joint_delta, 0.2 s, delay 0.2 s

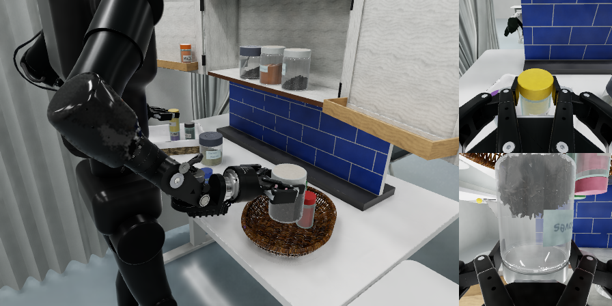R joints -34 -29 68 91 36 36 16, 267 -382 167, 97 -11 -21, 11 99 1, 80. L joints 30 27 -64 -98 -27 -27 -27, 309 302 149, 98 0 -21, 0 -100 0, 44. Camera -215 -819 519, 53 75 -41, 82 -58 0

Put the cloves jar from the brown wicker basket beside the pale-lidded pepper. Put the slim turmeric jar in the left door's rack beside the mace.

R489469510558500478503460 L541561466419465519505456
